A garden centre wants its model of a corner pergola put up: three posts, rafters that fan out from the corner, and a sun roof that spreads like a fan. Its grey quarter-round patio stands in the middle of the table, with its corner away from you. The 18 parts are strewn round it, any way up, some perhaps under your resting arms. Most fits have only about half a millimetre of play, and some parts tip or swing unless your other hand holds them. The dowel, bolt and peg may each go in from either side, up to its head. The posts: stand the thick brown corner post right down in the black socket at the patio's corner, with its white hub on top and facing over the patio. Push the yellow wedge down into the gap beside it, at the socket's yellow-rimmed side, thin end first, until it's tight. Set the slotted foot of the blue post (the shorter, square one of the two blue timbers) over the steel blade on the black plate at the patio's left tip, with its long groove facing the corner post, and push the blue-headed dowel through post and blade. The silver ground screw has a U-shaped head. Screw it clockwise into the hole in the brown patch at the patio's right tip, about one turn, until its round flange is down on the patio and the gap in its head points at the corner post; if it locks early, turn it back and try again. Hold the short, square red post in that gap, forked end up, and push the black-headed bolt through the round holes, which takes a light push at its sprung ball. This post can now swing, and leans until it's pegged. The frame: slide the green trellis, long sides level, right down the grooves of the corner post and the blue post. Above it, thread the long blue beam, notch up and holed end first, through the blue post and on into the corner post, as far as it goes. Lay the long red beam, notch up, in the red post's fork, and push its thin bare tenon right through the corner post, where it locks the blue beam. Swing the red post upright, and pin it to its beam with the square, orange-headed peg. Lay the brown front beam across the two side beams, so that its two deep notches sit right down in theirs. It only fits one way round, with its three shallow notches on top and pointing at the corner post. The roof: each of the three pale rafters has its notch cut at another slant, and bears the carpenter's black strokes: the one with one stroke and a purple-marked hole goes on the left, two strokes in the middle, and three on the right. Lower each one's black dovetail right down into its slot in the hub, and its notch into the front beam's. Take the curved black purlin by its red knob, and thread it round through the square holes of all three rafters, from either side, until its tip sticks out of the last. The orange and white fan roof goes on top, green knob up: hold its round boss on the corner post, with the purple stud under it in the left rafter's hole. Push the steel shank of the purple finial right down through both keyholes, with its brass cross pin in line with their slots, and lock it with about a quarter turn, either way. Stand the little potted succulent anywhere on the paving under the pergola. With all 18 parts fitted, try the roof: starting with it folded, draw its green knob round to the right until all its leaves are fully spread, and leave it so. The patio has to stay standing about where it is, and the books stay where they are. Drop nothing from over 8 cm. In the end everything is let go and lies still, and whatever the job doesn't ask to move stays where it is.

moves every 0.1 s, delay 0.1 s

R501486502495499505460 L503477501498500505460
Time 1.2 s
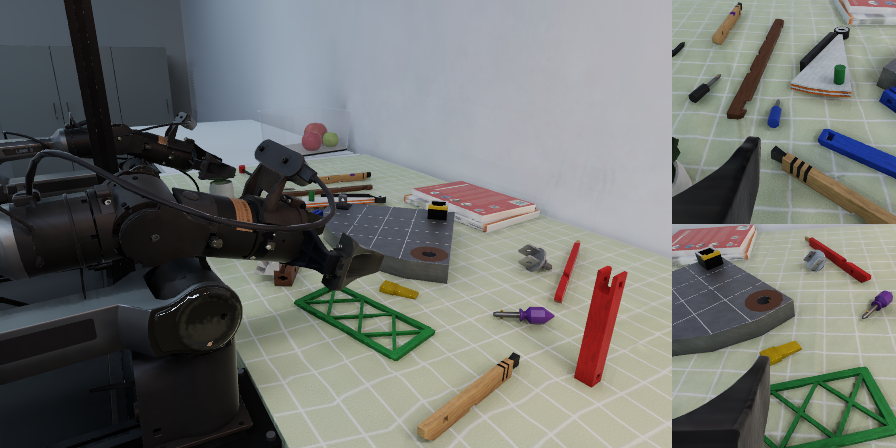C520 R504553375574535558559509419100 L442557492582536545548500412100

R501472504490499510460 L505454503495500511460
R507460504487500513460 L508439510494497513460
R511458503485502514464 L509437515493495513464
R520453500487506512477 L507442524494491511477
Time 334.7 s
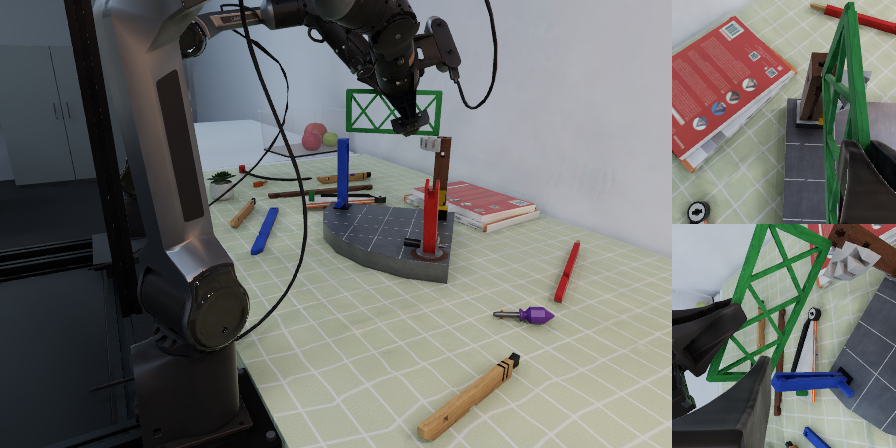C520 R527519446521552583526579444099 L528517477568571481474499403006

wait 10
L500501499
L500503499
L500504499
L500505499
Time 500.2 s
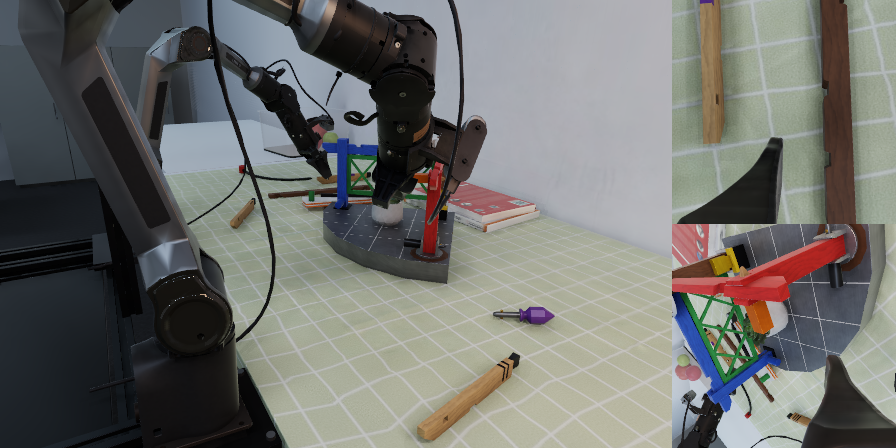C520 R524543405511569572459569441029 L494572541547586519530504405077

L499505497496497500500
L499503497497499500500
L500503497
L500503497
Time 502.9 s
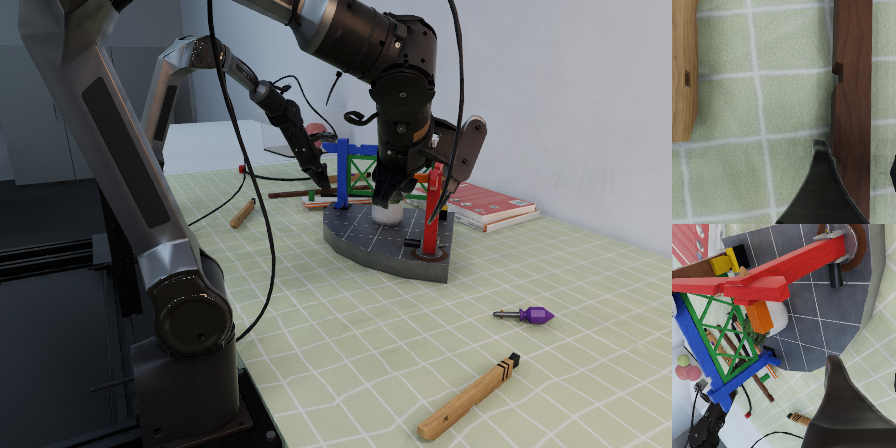C520 R524543405511569572459569441029 L495582541545588514533498406035

L511499505503500498500
L511500505503500498500
L511501506503500498500
L510500505503500498500
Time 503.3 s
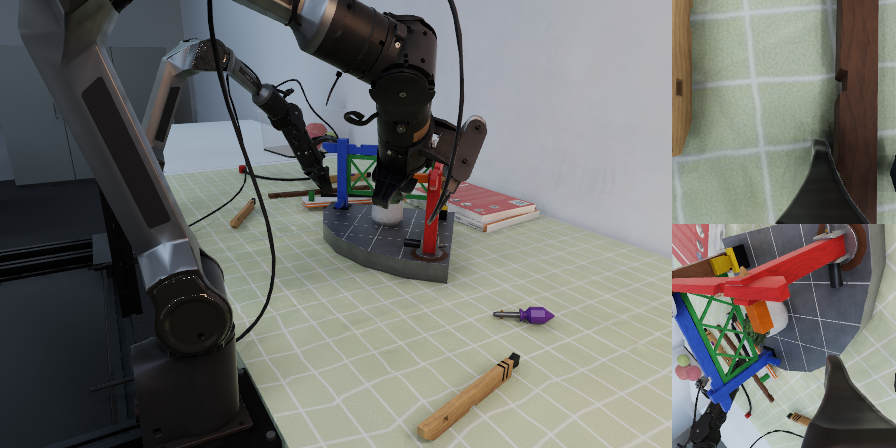C520 R524543405511569572459569441029 L497584542545588514533498406035

L509497504503500498500
L508495504502500498500
L507495503502500498500
L507495503
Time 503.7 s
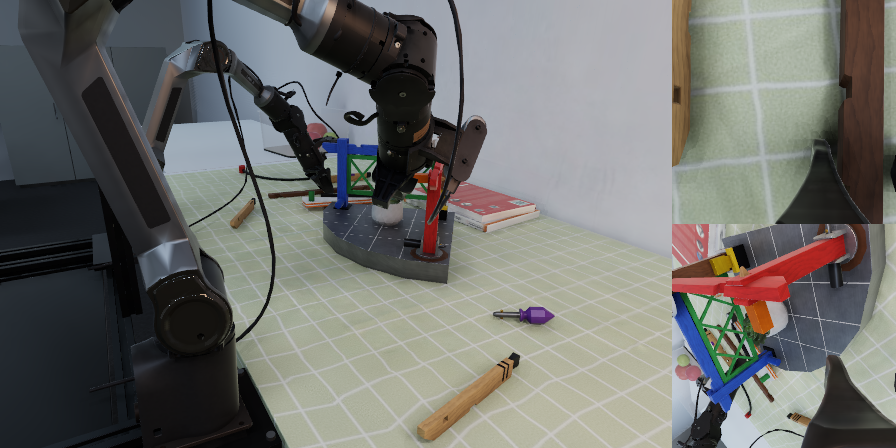C520 R524543405511569572459569441029 L498585542545588514533498406035

L506496503
L506496503
L506495503
L506495503
L506495503
L506495503
L506496502
L505496502
L503497502
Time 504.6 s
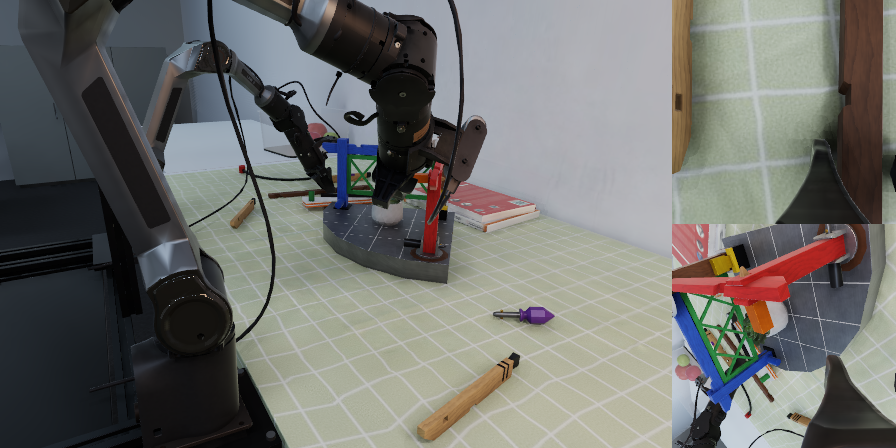C520 R524543405511569572459569441029 L498584542546588515533498406035

L503497502
L503498502
L503498502
L502498502
L502498501
L502498501
L502498502
L502498501
L502498501
L502498501
L502498501501500499465
L502498501501500499465
L502498501501500499480
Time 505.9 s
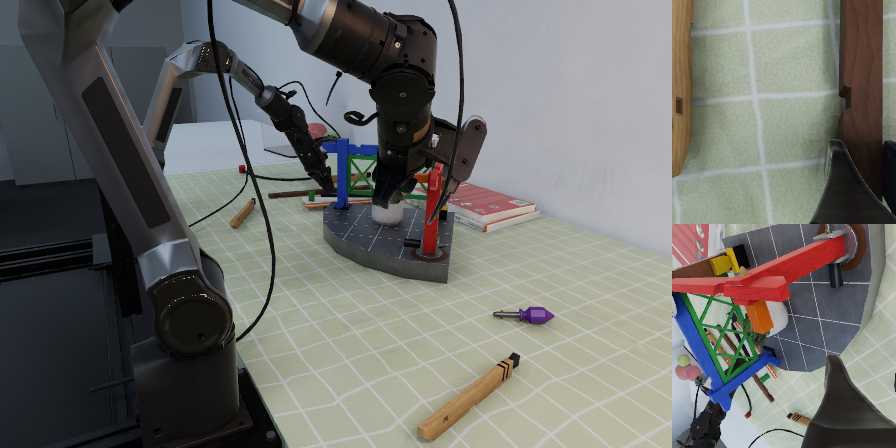C520 R524543405511569572459569441029 L499584543546587515533499406020

L502498501501500499481
L501498501501500499481
L501498501
L501498501
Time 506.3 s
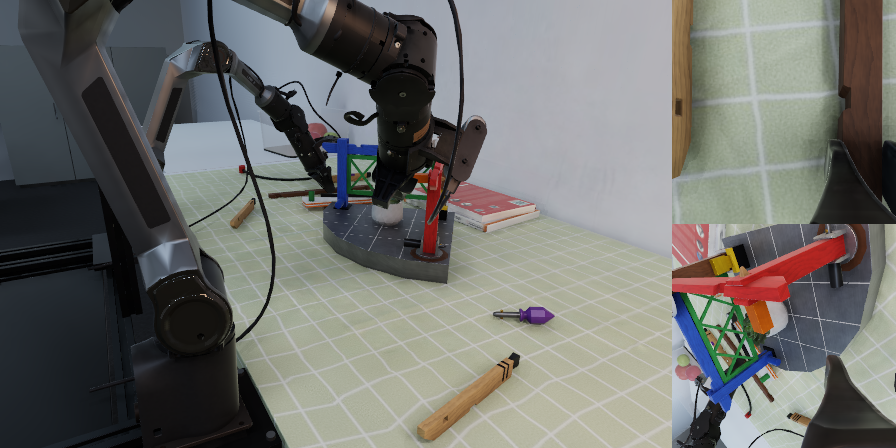C520 R524543405511569572459569441029 L499584543546587515533499406020

L501498501
L501498501
L501499501
L501499501
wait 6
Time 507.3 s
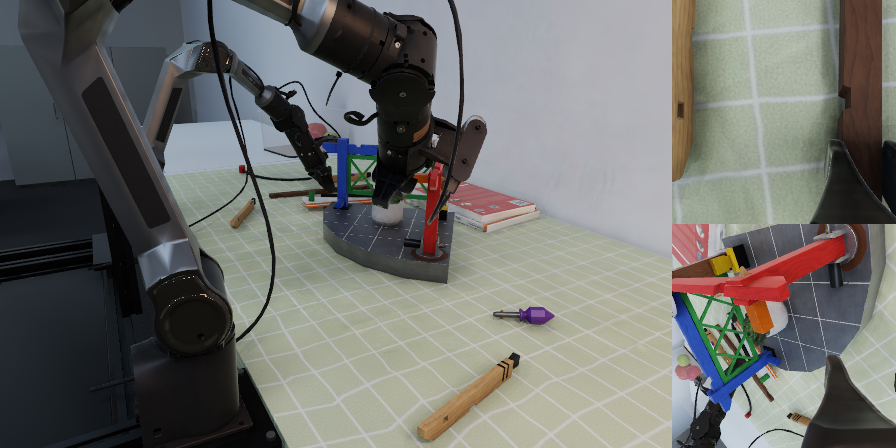C520 R524543405511569572459569441029 L499584543547587515533499406020

hold
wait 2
R500493510501497494500 L499485500
R501487521501494488500 L499471500
R501482527501492485500 L509463495504504498490
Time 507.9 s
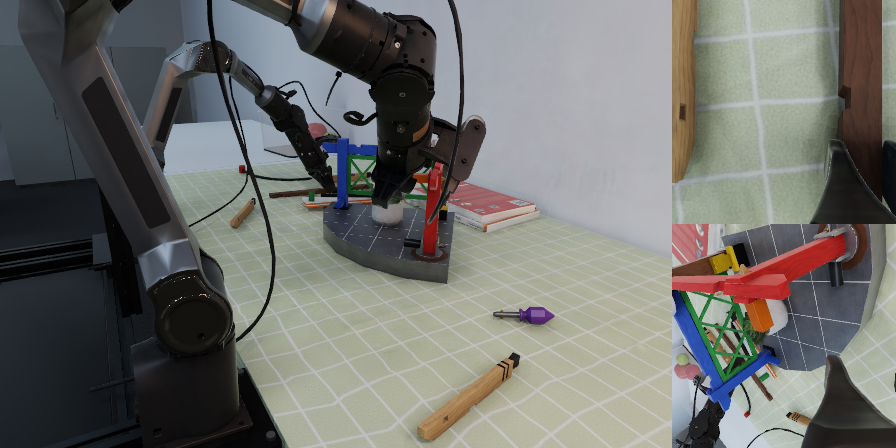C520 R523543406511569572459569440029 L499584543547587516533499406020

R503477529502492483500 L520460492508508496490
R503479524503494485500 L523467491509508496490
R501479522503494485500 L525469488510509495490
R500478523503494485500 L527467489511509494490
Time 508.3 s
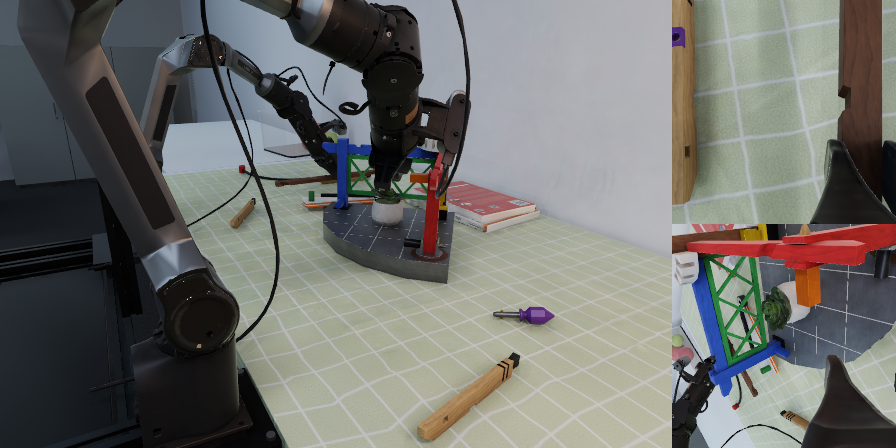C520 R522538415513566574477575438029 L504573540551584518527505404020

R499476523504494486500 L526466490511509493490
R501481515503496490500 L526463489512509492490
R502487507502498493500 L526462488513510492490
R503490503502500496500 L526463487512509492490
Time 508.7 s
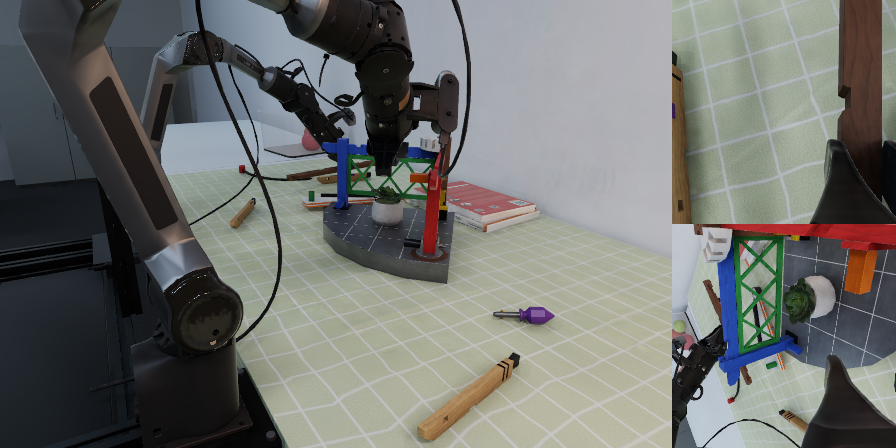C520 R521534421515563576489578438029 L512566535559578521518513402020

R503492503501500496500 L525461485512509492490
R503492503501500496500 L525460483512509491490
R503492502502501497500 L523461483512509491490
R503492502501501497500 L523460482513509491490
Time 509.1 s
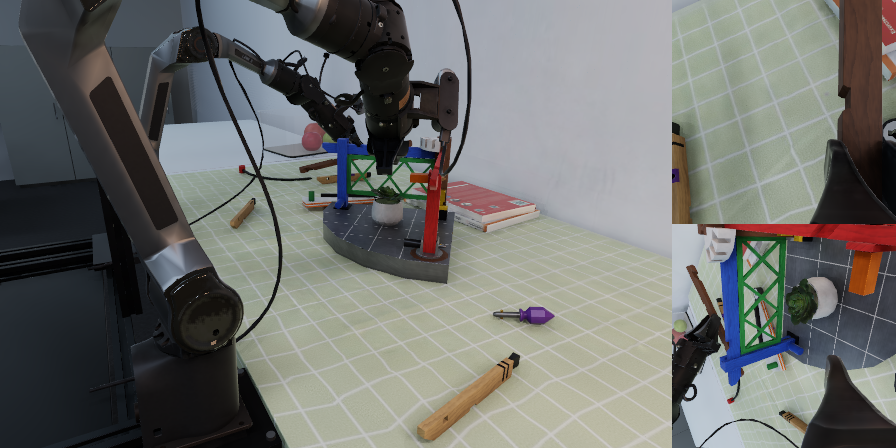C520 R521534421516563576490578438029 L520557529568570523509524403020

R503492502501500497500 L522459480512509491490
R502492502501500497500 L521460479512509491490
R502493501501500497500 L520460478512509491490
R502493501501500497500 L519460476513509490490
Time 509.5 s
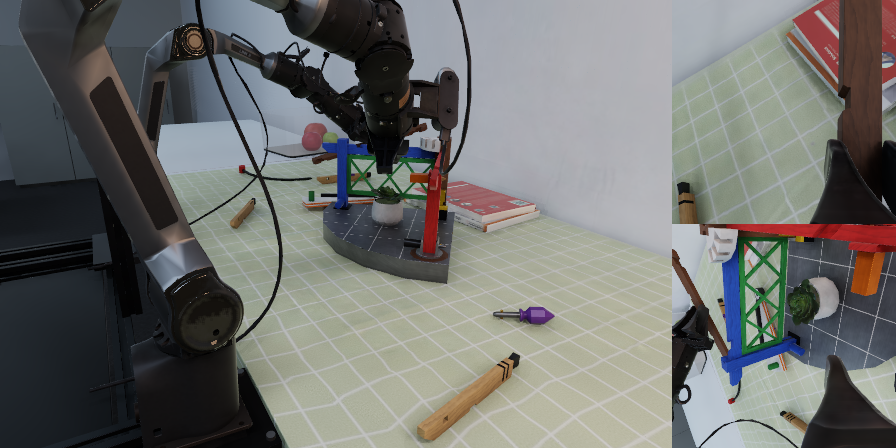C520 R521533422516563576490578438029 L527548521576561523502534406020

R502493501501500497500 L518462477512509491490
R502493501501500497500 L517463474513509490490
R502493501501500497500 L516464471513509490490
R502493501501500497500 L514467474511508491490
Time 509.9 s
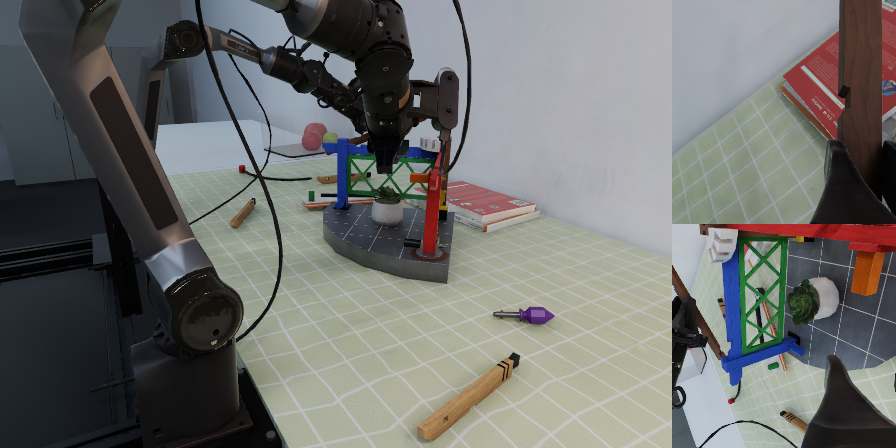C520 R521533422516563576490578438029 L532540514582552522496545411020

R502494501 L512471471512508491490
R502495501 L511474468513509491490
R501497501 L509478473511507492490
R501497500 L508481470512508493490
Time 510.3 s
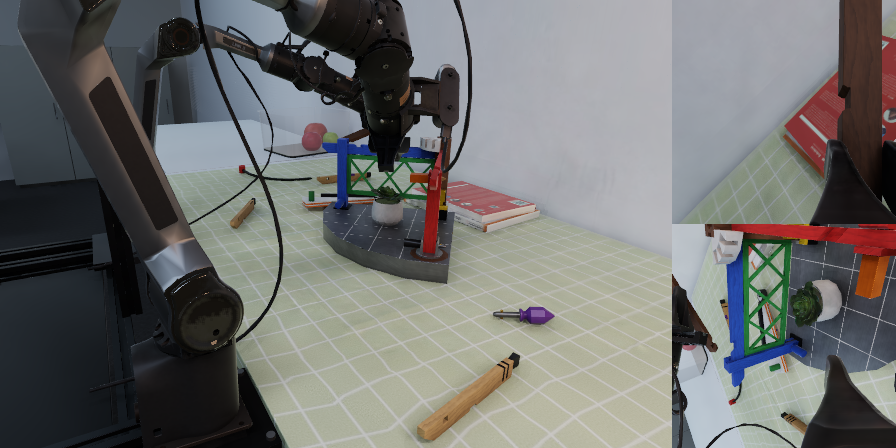C520 R521533422517562577491578439029 L537532502590540519491559420020

R500498500 L507484466514508492490
R500498501 L505487473511507494490
R500498500 L504490470514508494490
R500498500 L503492466516508493490
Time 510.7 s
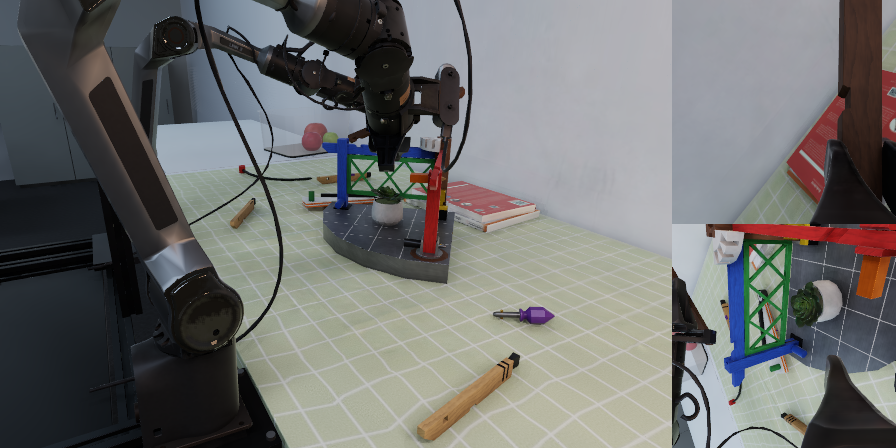C520 R522532422517562577491579439029 L540530492594532515488570429020

R500498500 L501492476512505494490
R500498500 L500494471514506494490
L499497468516507494490
L496499463519507493490
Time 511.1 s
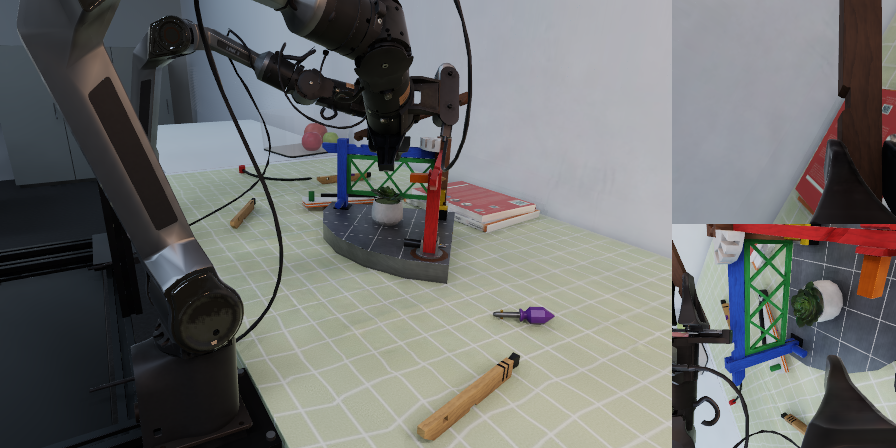C520 R521532422517562577491579439029 L540531482596524512487581442020

L495501458520508492490
L492502459521507492490
L491502461521506492490
L489503462521506492490
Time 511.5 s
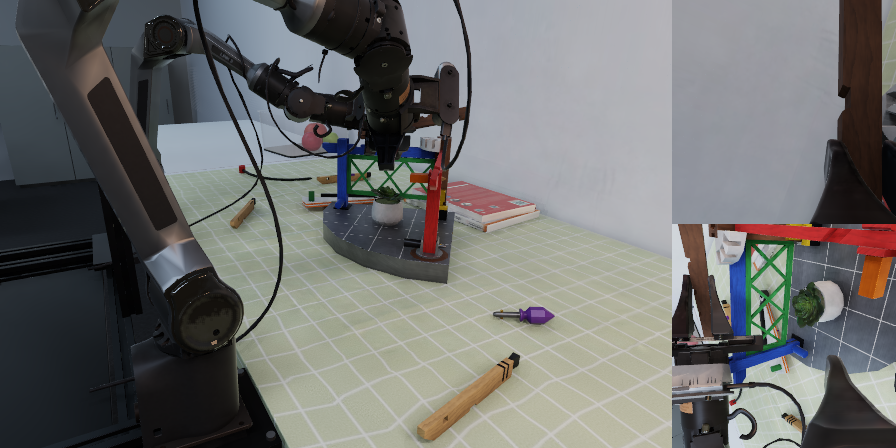C520 R522532422517562577492579439029 L538534469599514507489592464020

L488504465520505493490
L491504476514504495490
L492504480512503496490
L492504483510502496490
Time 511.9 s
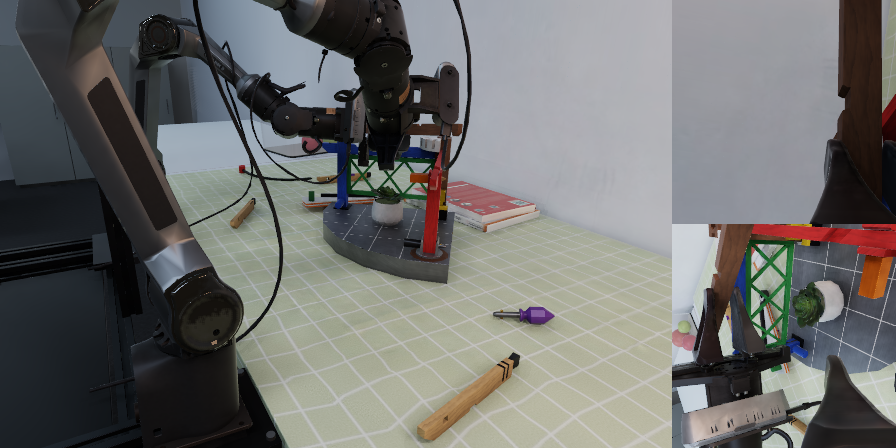C520 R522532422517561577492579439029 L534535458600506503495599484020

L492504483510502496490
L493504484509502497490
L496503490506502498490
L498505494504501499490
